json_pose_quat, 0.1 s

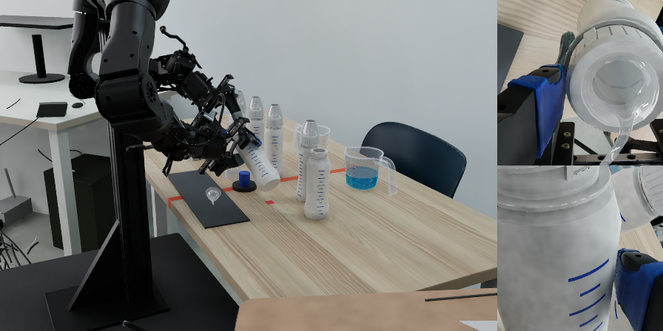R 230 -123 134, 91 27 -31, 40 -50 77, 47. L 221 -62 172, 38 -69 -62, 35 -51 78, 38. Camera -270 -1127 508, 42 84 -34, 90 -45 0
{"right": {"position": [0.230, -0.123, 0.134], "rotation": [0.188, 0.663, 0.463, 0.558], "gripper": 0.047}, "left": {"position": [0.221, -0.062, 0.172], "rotation": [0.426, 0.865, 0.248, 0.096], "gripper": 0.038}}

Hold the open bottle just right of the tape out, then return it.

{"right": {"position": [0.230, -0.120, 0.135], "rotation": [0.185, 0.660, 0.462, 0.564], "gripper": 0.028}, "left": {"position": [0.223, -0.066, 0.170], "rotation": [0.427, 0.865, 0.242, 0.103], "gripper": 0.021}}
